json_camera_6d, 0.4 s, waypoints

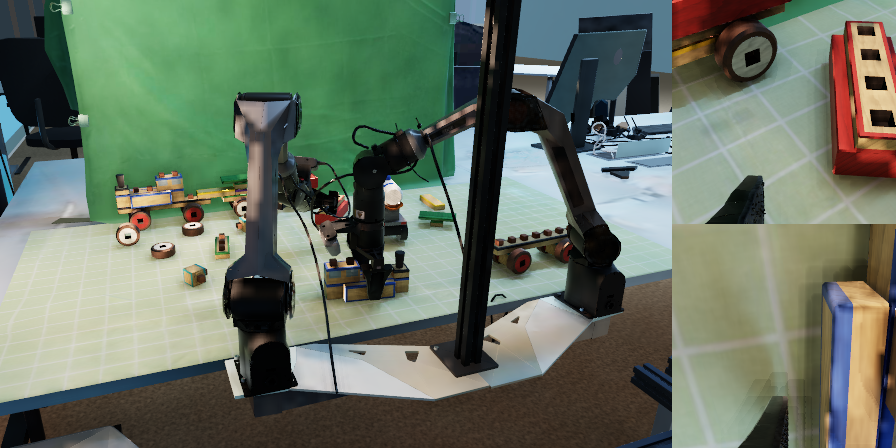R 59 106 1034, 1 92 38, -20 -37 91, 90. L -57 -51 1285, 20 8 98, 97 11 -20, 96. Camera 499, 0 -93 -36
{"right": {"position": [0.059, 0.106, 1.034], "rotation": [-0.979, 0.084, -0.185, -0.203, -0.372, 0.906], "gripper": 0.090}, "left": {"position": [-0.057, -0.051, 1.285], "rotation": [0.123, -0.991, 0.053, 0.973, 0.109, -0.204], "gripper": 0.096}}

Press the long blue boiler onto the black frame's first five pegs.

{"right": {"position": [0.058, 0.109, 1.030], "rotation": [-0.980, 0.065, -0.187, -0.198, -0.364, 0.910], "gripper": 0.090}, "left": {"position": [-0.058, -0.051, 1.285], "rotation": [0.123, -0.991, 0.054, 0.973, 0.110, -0.204], "gripper": 0.097}}
